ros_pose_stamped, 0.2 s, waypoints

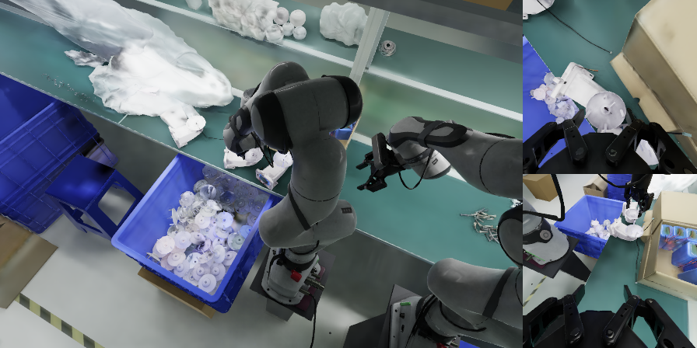R 321 131 577, -19 52 -84, 94 35 0, 80. L 305 547 480, 3 5 -100, 83 -56 0, 87. Camera -329 188 1528, 46 23 -86, 45 -89 0
right_pose: {position: {x: 0.3209, y: 0.1305, z: 0.5771}, orientation: {x: -0.547, y: -0.787, z: -0.163, w: 0.236}}
right_gripper: {position: 0.0802}
left_pose: {position: {x: 0.3045, y: 0.5474, z: 0.4798}, orientation: {x: -0.882, y: -0.470, z: -0.027, w: 0.015}}
left_gripper: {position: 0.0868}

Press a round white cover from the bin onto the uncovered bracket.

right_pose: {position: {x: 0.3208, y: 0.1305, z: 0.5771}, orientation: {x: -0.546, y: -0.787, z: -0.163, w: 0.236}}
right_gripper: {position: 0.0799}
left_pose: {position: {x: 0.3072, y: 0.5463, z: 0.4847}, orientation: {x: -0.886, y: -0.462, z: -0.024, w: 0.012}}
left_gripper: {position: 0.0863}
